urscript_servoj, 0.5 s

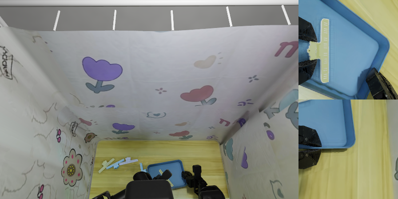R joints 28 -24 3 -101 -27 34 9, 275 -257 23, 51 28 -82, 17 -96 -22, 2. L joints -9 10 -62 -92 28 58 22, 223 -105 20, 26 -32 -91, -77 -64 0, 36. Camera 76 -12 1446, 50 1 -87, 0 -100 -1
servoj([0.4801, -0.4157, 0.0509, -1.7547, -0.4682, 0.5863, 0.1637]) # right
rq_move(248) # right
servoj([-0.1555, 0.1728, -1.0860, -1.5987, 0.4971, 1.0210, 0.3911]) # left
rq_move(159) # left

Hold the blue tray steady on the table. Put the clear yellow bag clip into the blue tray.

rq_move(255) # right
servoj([-0.1971, 0.1764, -1.1329, -1.5469, 0.5526, 0.9661, 0.4149]) # left
rq_move(255) # left
